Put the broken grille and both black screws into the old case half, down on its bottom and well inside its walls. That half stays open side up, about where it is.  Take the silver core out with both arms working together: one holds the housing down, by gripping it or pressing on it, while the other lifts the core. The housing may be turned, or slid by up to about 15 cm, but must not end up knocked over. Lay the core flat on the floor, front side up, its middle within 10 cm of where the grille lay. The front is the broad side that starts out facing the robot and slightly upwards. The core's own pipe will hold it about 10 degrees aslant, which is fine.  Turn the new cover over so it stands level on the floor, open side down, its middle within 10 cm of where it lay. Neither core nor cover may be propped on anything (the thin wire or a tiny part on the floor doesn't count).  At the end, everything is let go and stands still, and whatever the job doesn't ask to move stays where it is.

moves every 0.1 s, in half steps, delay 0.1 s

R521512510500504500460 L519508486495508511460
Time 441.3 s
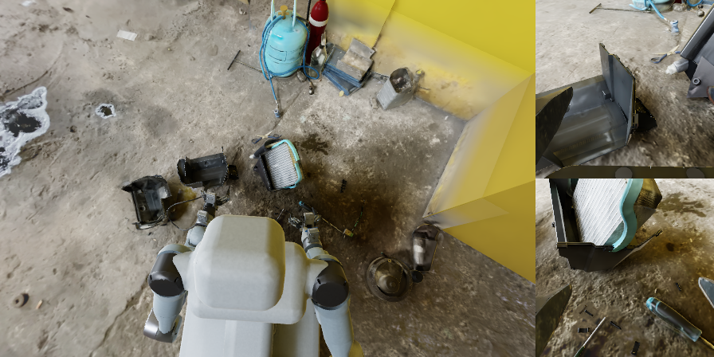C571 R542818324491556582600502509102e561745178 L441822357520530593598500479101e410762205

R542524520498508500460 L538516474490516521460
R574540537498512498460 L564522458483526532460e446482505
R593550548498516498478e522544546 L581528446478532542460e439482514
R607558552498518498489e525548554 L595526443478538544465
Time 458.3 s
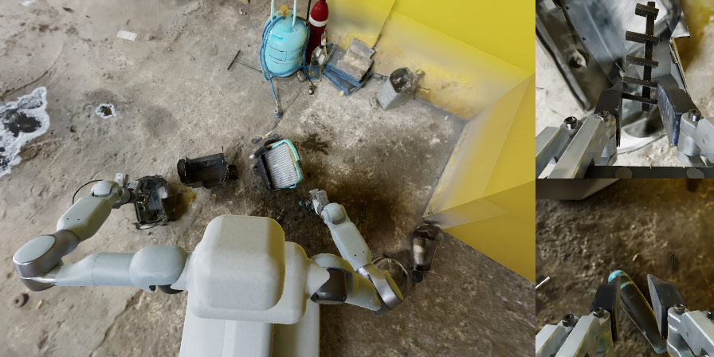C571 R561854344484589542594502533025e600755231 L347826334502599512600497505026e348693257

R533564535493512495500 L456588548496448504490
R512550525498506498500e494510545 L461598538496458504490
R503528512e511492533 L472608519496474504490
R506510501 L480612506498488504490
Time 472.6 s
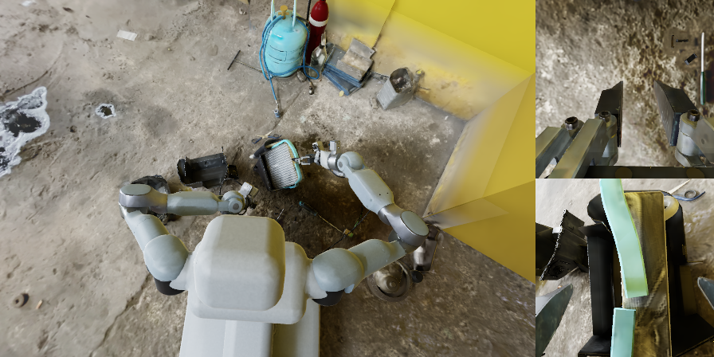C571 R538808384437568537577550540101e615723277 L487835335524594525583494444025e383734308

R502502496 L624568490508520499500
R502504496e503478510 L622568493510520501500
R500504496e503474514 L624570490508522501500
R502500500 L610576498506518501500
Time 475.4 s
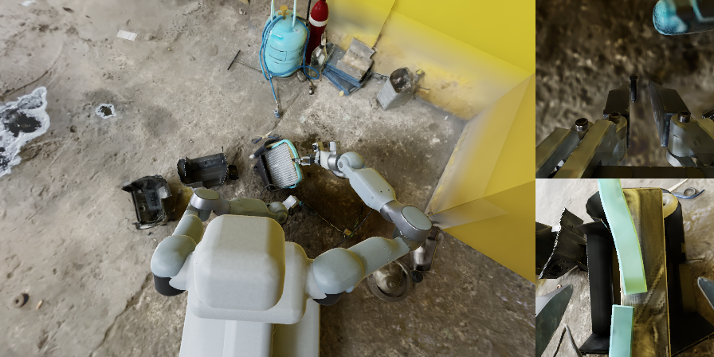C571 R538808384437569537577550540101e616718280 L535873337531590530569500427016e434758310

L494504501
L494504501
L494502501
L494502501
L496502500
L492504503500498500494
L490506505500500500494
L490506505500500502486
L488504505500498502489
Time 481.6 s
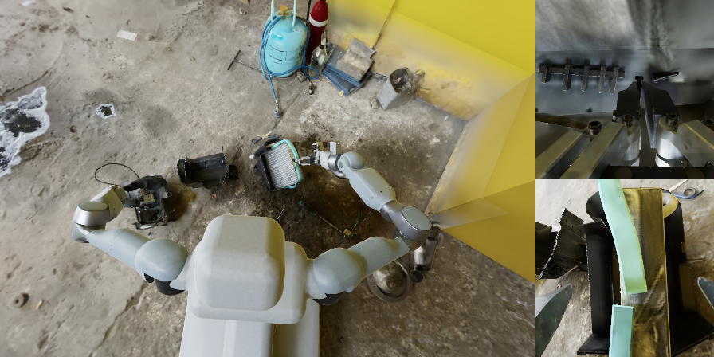C571 R538808384437568537577550540101e616718280 L344865334517598507536500407005e358715286

L491528495498500502516
L496510496498500502516
L498500498500500500512
hold
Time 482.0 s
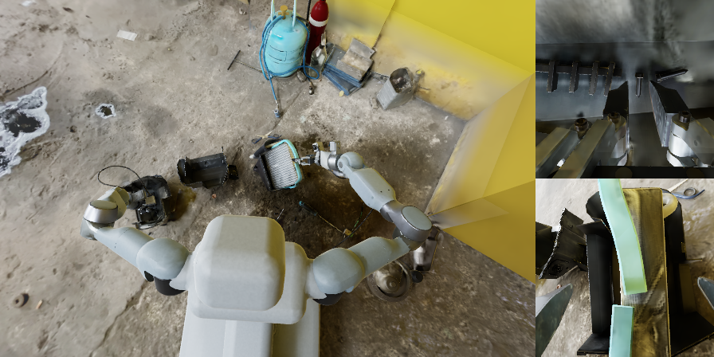C571 R538808384437568537577550540101e616718280 L342870333516599506537500407018e360720288

hold
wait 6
L498472500
L498444500
L503408512
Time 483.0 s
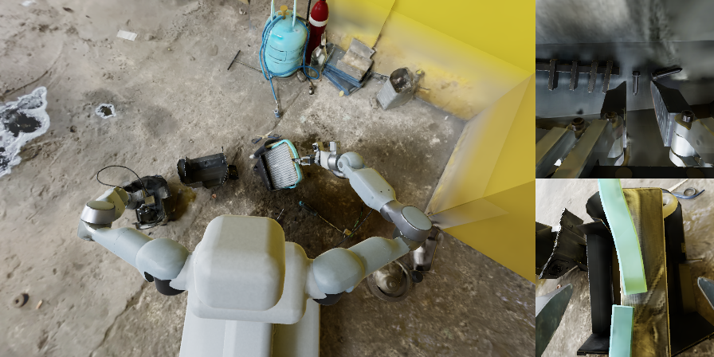C571 R538808384437568537577550540101e616718280 L341865333515599506537500407020e358715285

L518386518502502496500
L533380547507502489516
L539384569511504487516
L554402585513504485510
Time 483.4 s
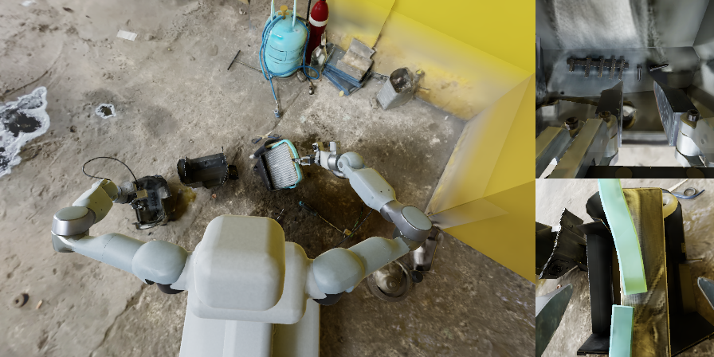C571 R538808384437568537577550540101e616718280 L345842339520598508535500406033e352703277

L565418588513504485500
L591448576513504485500
L611468568513504485500e500510500
L630484556512506483500e503518506
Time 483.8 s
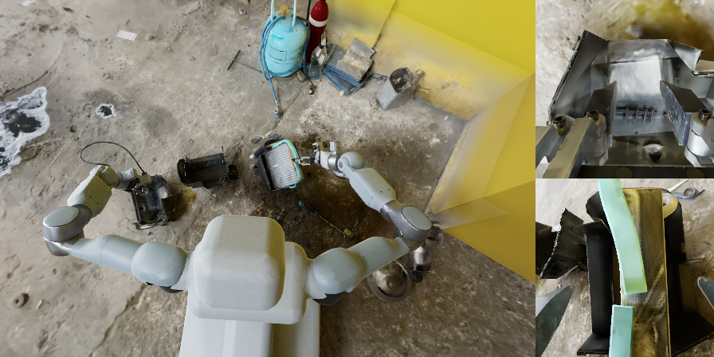C571 R538808384437568537577550540101e616718280 L361830355530594516534505406035e351700276

L638492555512506483500
L639496549510506483500
L637494549511506485500
L635494548511506485500
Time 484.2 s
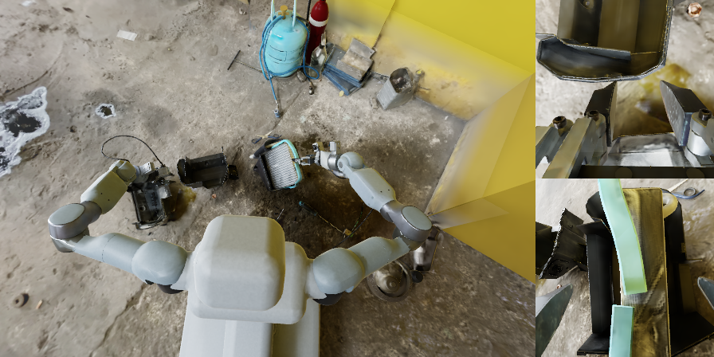C571 R538808384437568537577550540101e616718280 L384828365540589523532509406035e352703279

L639492547510506483500
L637490543511506485500
L636486541511504485500e516536525
L638482537513504485500e518540520
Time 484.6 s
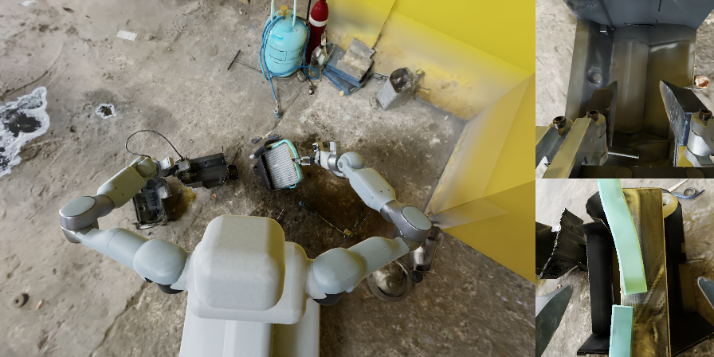C571 R538808384437568537577550540101e616718280 L415826376552581529531514406035e356708287

L640478535513504485500
L639476529511506485500
L641472527512506483500
L639470525513504485500
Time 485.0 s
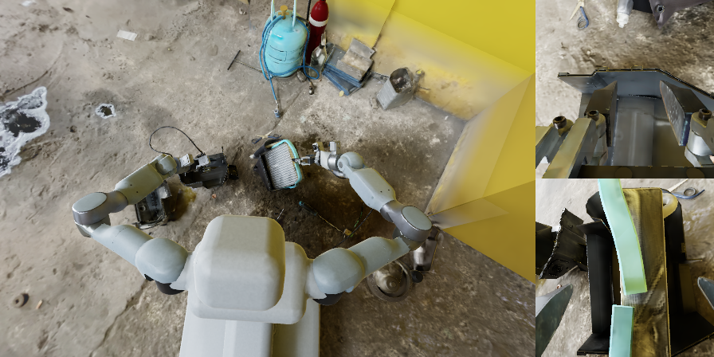C571 R538808384437568537577550540101e616718280 L442821384561571535530520407035e361715292

L638468519511504485500
L642464519513504485500e535546527
L638466519513504485500e539552527
L629486522509504487500
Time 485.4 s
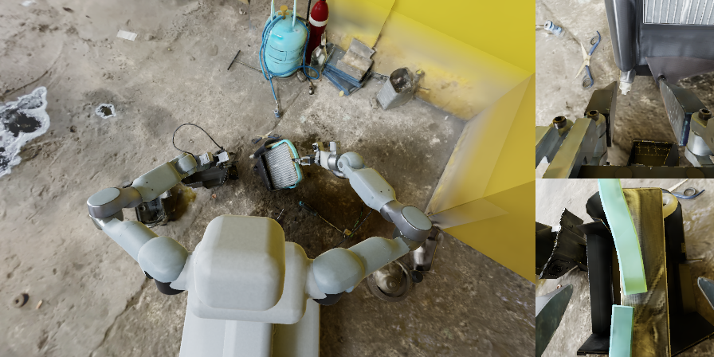C571 R538808384437568537577550540101e616718280 L470814389569561540531525408035e368723299

L615504529507504491500
L577520527
L544524522
L515516515
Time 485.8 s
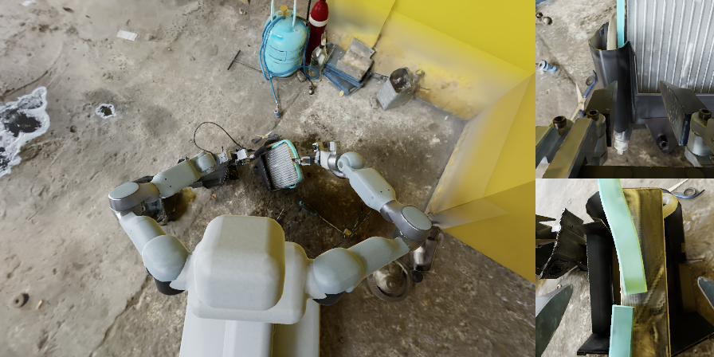C571 R538808384437568537577550540101e616718280 L487816394572557540531527409035e377730305

L507506505e508512499
Le501510494
hold
L504500498
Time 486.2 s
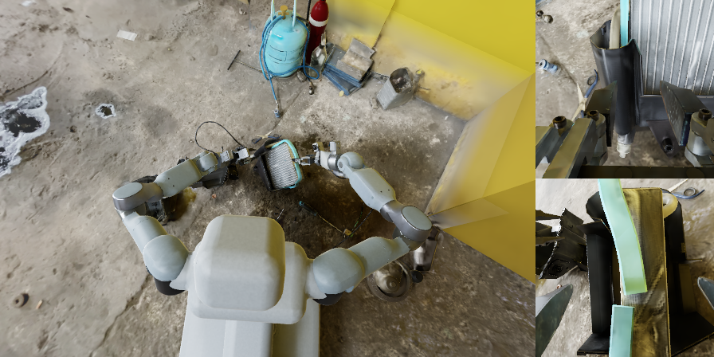C571 R538808384437568537577550540101e616718280 L488817395571557541531527409035e379732306

hold
hold
R485516509 L523518508
R467530517500498500500 L542534516500500498500
R454546520 L546538520
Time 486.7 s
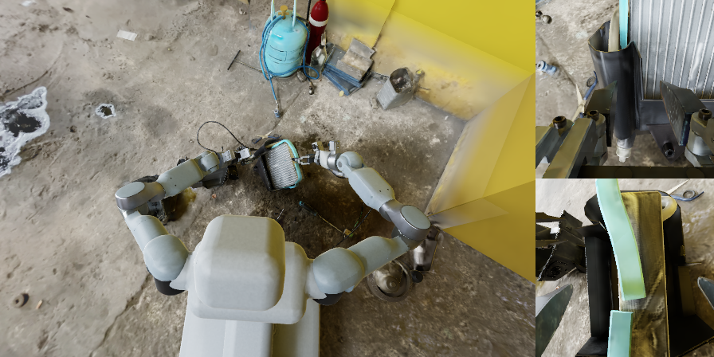C571 R535810386437568537577550540101e614720283 L493820396572556540530527409035e382734308

R454556522 L532540523
R462552520 L516522519
R467546517e469516537 L501510506
R485528509500500498460e482504524 L494504501500500500465
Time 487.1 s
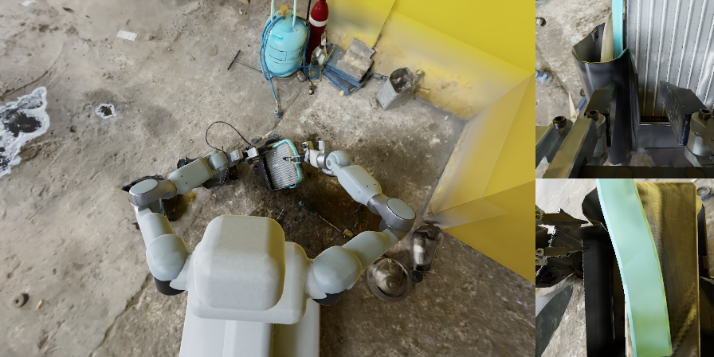C571 R527819390436568536577550541101e609725289 L498824399572556541531527409035e389738311

R496510502500498498460 L496502500500500500465
R502500504500500500460 L498502500500500500478
R500500502500500500460
R498500500500500500460
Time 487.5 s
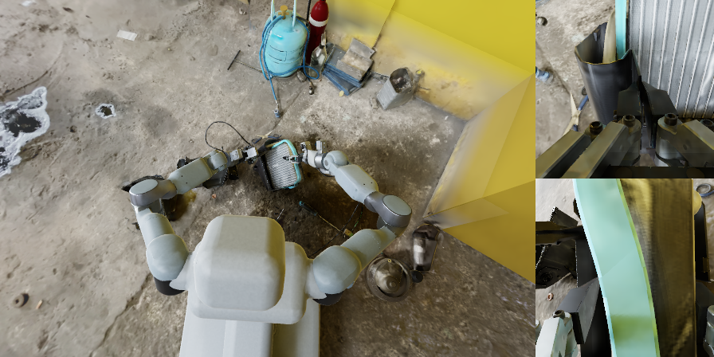C571 R527821391437569536577549541054e607725291 L497824399572556541531527409004e389738311

R494498499500498500460
R494498499500498500460
R494498499500498502460
R494498499500500502460
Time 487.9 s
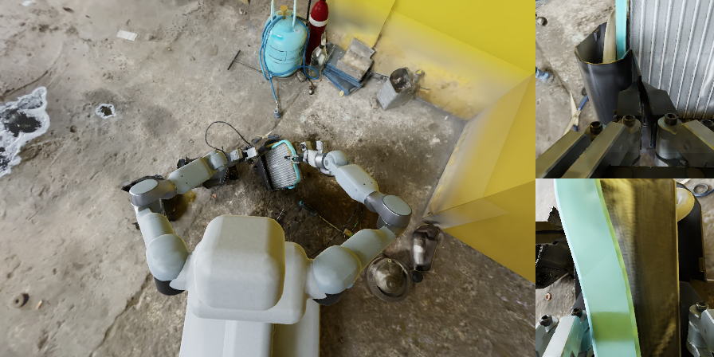C571 R527821391437569536577549541044e607725291 L497824399572556541531527409004e389738311

R494498499
R494498499
R496498498
R496498498
R496498498
R496498498
R496498500
R496498500
R504486498
R512472497
R520458498
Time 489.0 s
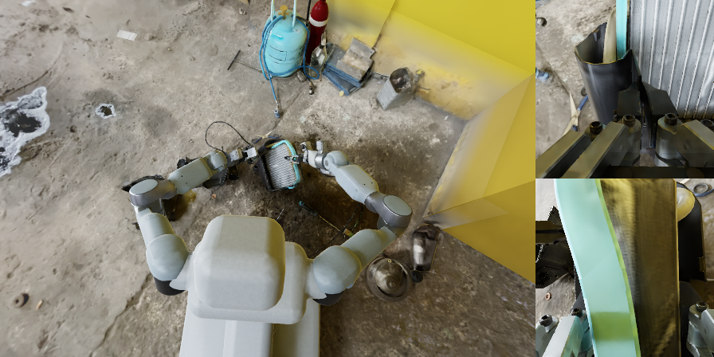C571 R528821389438570535577549540045e608724290 L498824399573556540530526408004e389738311

R523444506 L496502502
R529430511 L496500504
R538424517e525454488 L496500504
R548418520506502499490e527448485 L496500504
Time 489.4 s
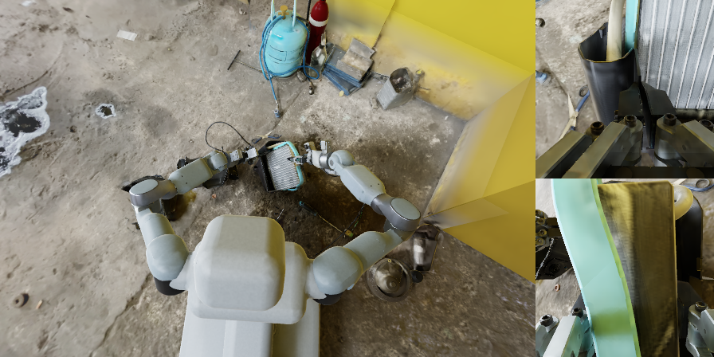C571 R531814387437570534576550540044e612720287 L498824398573556540530526408003e389738311

R548418518 L496500504
R545418514 L496500502
R545414512 L496500502
R542420516 L496500502
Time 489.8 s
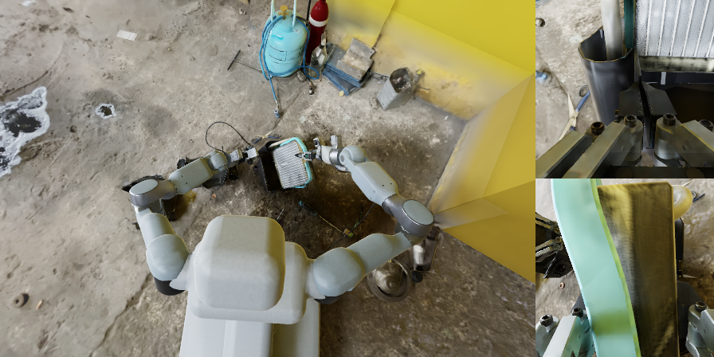C571 R540802386437570533577549541044e616712283 L498824399573556540530526408003e389738311

R536426519506504503490
R522450518e508470495
R509468515e502476504
R505480516
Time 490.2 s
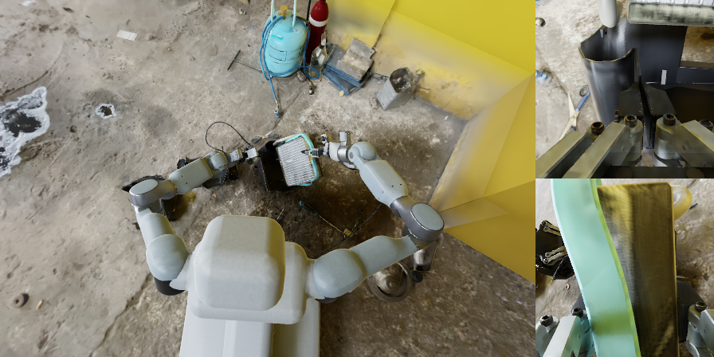C571 R545793386437569535577550540044e619707280 L498824399572556540530526409003e389738311

R505482514
R505480516
R506478518
R505484514
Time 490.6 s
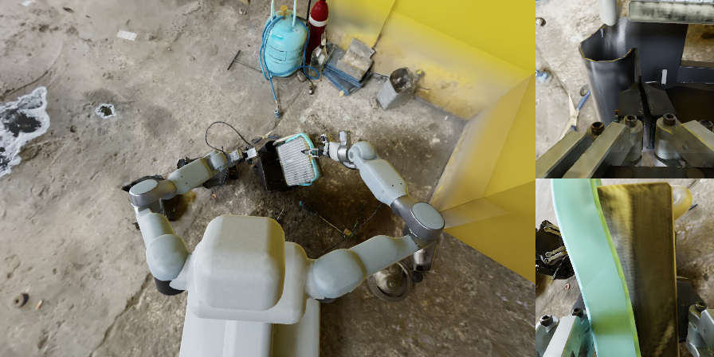C571 R545792387437569535577550541044e619706281 L497824399572556540531527409003e389738311

R505490510
R502494504
R500496502
hold
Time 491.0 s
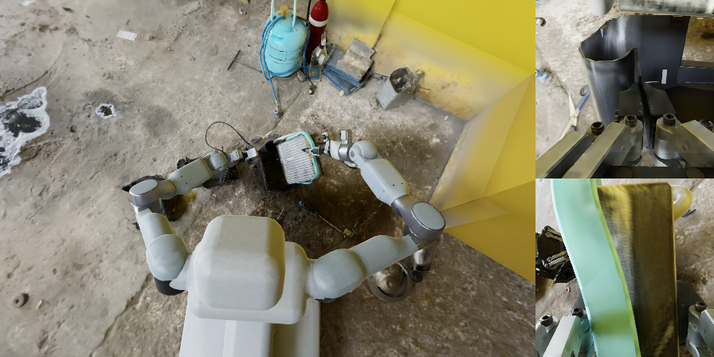C571 R546791388437569536577550540044e619706280 L497824399572556540531527409003e389738310

hold
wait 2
R528490497492512499490 L500500500500500500533
R556480495486526495490 L500500500500500500533
R584472492481538494490 L485480487502500500525
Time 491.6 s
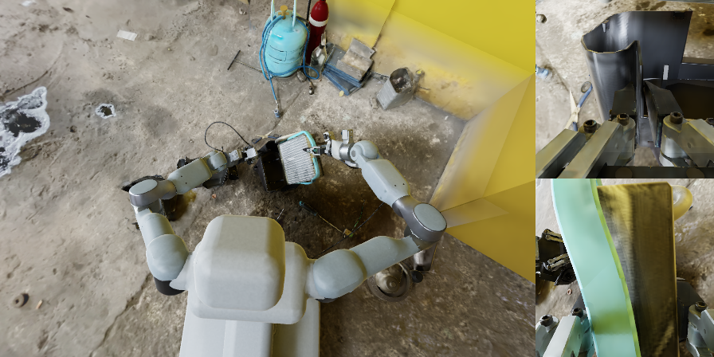C571 R551789387441571538581551530044e621704277 L496825399571557541531527409028e386737309

R589466490480544496490 L469460473502502498508
R591472485480544496490 L446452461510504503507
R595480485481544494490 L440448455519508508506
R599494481481546494490 L451468452532516519500
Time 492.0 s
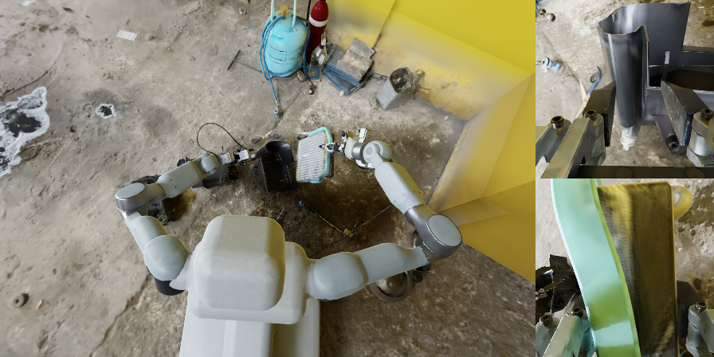C571 R568783386455578544586551498044e624698269 L485819394570557544529533410038e378733305

R599500483484548496490 L464486457545520526500
R591514483488548497490 L476500456549522528500
R587528486490548497490 L472508456551522529500e473496464
R575554483490548499490 L470512457549522532500e477498466
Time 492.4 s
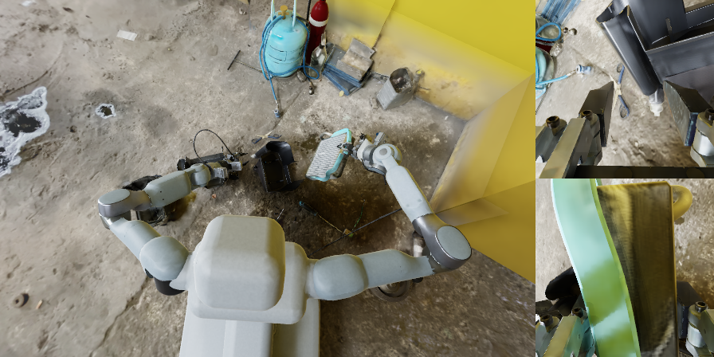C571 R590783384475583550577548458044e626696261 L474817387564553556504570429040e368726297

R564576480492548499490 L468510459547520534500
R556594477494548499490 L468504463548518536500
R552600477496548498490 L470504461546518538500
R548604477494548499490 L468506459544518540500
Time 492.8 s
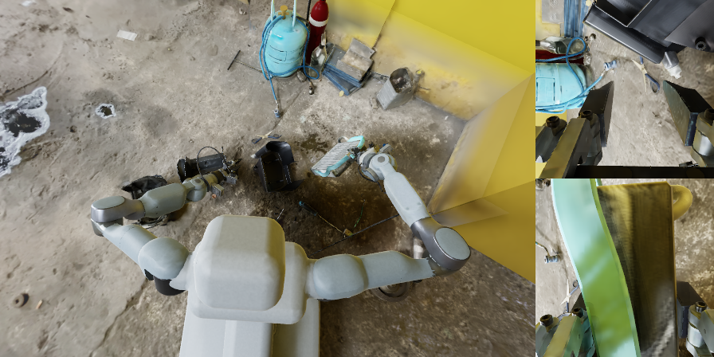C571 R601795383493584554558548435044e626698261 L466818382558548566477587456040e364725292

R544604480494548501490 L468504461544516542500
R548602481496548498490e488556523 L468508463542514544500
R553602483498548498490e484568522 L472512462540514544500
R539590484498536500490 L471522465539512547500e499516484
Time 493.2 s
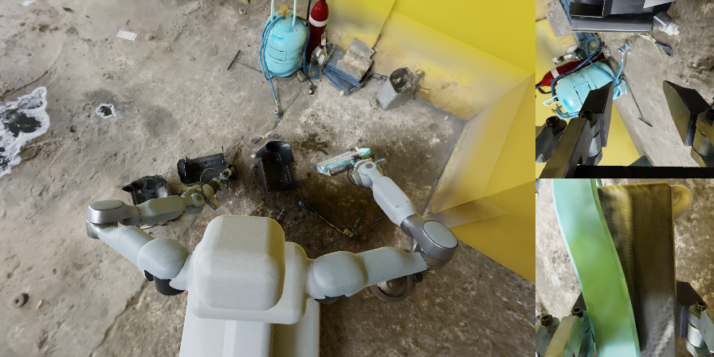C571 R612817381515584552525547416044e624706266 L456819376549541577441580495040e362724289

R525578490498520498490 L469528467537512549500e502524482
R515564491502508500490 L469536471535508551500
R509558489506502499490e490548483 L472540475533506553500
R513554467520498502490e501546446 L473544472533506551500
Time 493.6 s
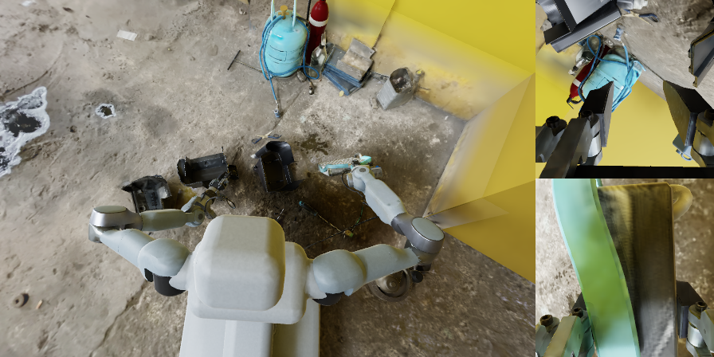C571 R615829380519583552517549415044e622715267 L450824370541536584415548521040e363730284

R513550449535498507490 L466544477533504551500
R518554430537500507490 L466546477533502551500
R515558428535500505490 L470544479533504551500
R510560437537498507490e483562443 L476536482524504538500
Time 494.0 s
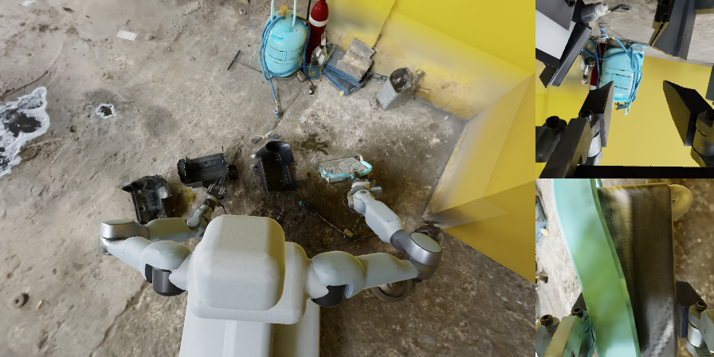C571 R617837371515565574513573433044e621723256 L444832366533526591406505532040e366740276

R511562441539498506490e471584443 L481530488515502527500e513532465
R513560447535500507490 L491514495507500513500e506524461
R515560450528500503490 L494506501
R513554463528498503490
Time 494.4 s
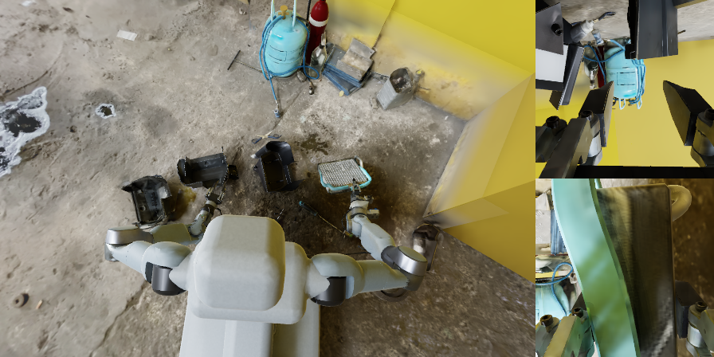C571 R618847364512543589508589456044e614738249 L440835364531524592406492533040e368745272

R509554465526498504490e429598472 L504500502
R509550467522498502490e421596475 L506500499e502510476
R513546467521502506490 Le501510470
R514532473510502501490
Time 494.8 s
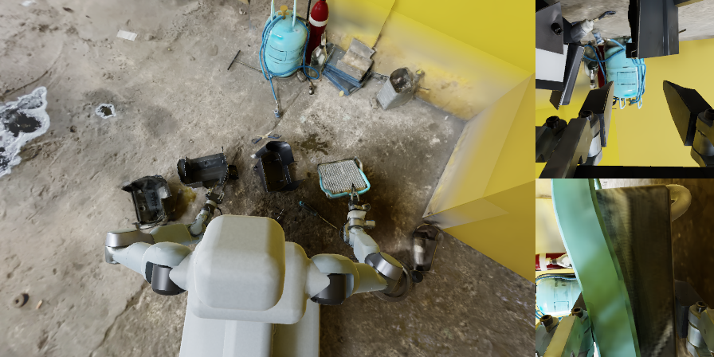C571 R618855360510525596504597475044e603754247 L441835364530524592406492533040e368746270

R510518483
R505512489
R499510490
R497510490
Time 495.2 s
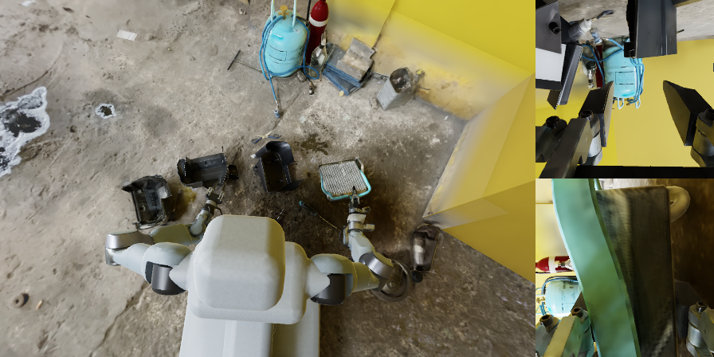C571 R620855359511523597505597476044e598758248 L441835364530523592406492533040e368747269

R497510490
R497510492
R495508492
R495508492
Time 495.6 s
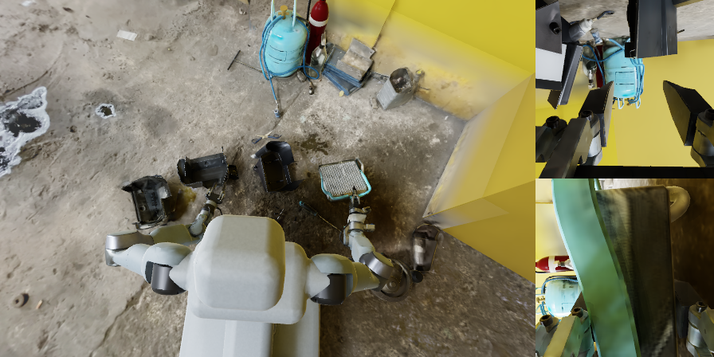C571 R620855359511523597505597476044e599757248 L441835364530523592406492533040e368747268

R495508494
R495510494492498499540 L499520508498500500500
R497514494486498499540 L498540516
R498510496486500497540 L496552526
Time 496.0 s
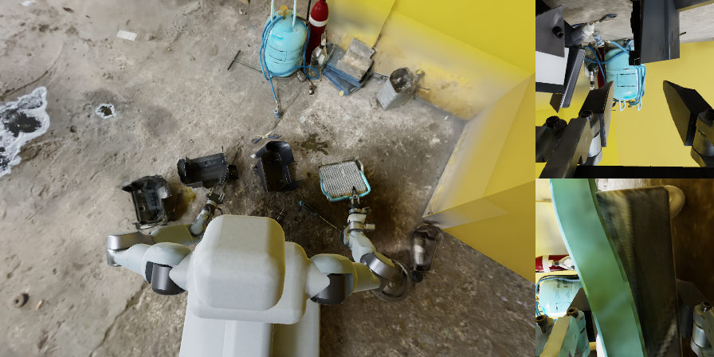C571 R620858358510528596506596472058e599757247 L442838364531524592406493534040e370749268

R499498506490500497521e510492475 L499558530e543548488
R495498509490500497508e503496472 L499552528e542546480
R501496508490502499500 L490548523
R494492482 L487528513
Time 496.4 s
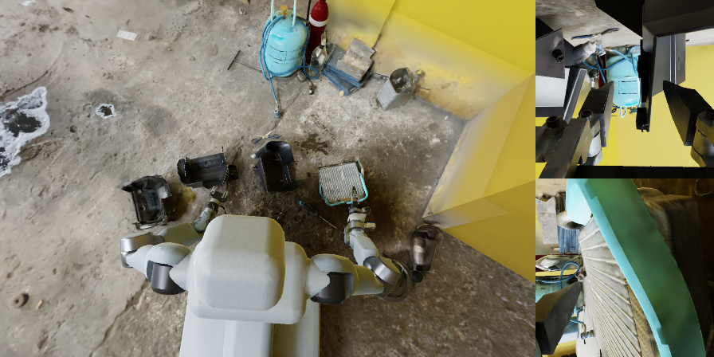C571 R620861357511539591508591460090e602754241 L443849370531524592406493534040e378757267

R492488457 L490508505
R488490439e503490443 L492498505e502508478
R488484439e502486440 L494498505e503510472
R493452448 L492500503
